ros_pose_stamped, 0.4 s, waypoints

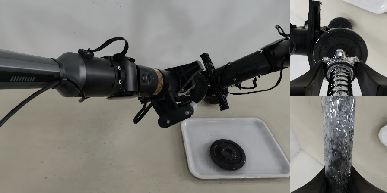R 449 -147 116, 18 77 -61, -80 -25 -55, 22. L 394 -106 177, 58 -61 -54, 13 73 -67, 46. Camera 7 -10 487, 75 0 -66, -2 -100 -2
right_pose: {position: {x: 0.4487, y: -0.1474, z: 0.1157}, orientation: {x: -0.779, y: 0.443, z: 0.127, w: 0.425}}
right_gripper: {position: 0.0217}
left_pose: {position: {x: 0.3936, y: -0.1055, z: 0.1771}, orientation: {x: -0.055, y: 0.876, z: -0.365, w: 0.310}}
left_gripper: {position: 0.0457}

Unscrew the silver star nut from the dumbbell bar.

right_pose: {position: {x: 0.4467, y: -0.1454, z: 0.1151}, orientation: {x: -0.784, y: 0.435, z: 0.131, w: 0.424}}
right_gripper: {position: 0.0000}
left_pose: {position: {x: 0.3929, y: -0.1016, z: 0.1781}, orientation: {x: -0.820, y: 0.319, z: -0.428, w: -0.207}}
left_gripper: {position: 0.0407}
